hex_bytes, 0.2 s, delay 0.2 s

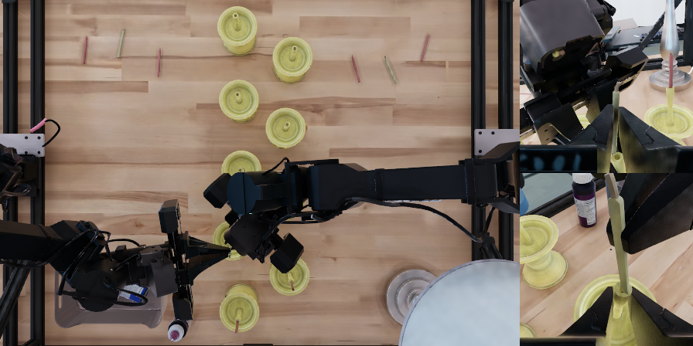R -49 741 -118, -55 61 -57, -71 1 70, 10. L -61 687 -127, 99 11 13, 11 18 -98, 3. Camera 852, 0 100 0, 100 0 0

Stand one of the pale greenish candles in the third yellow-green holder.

800800800800800800F8F7E780A7FB800800800FFF
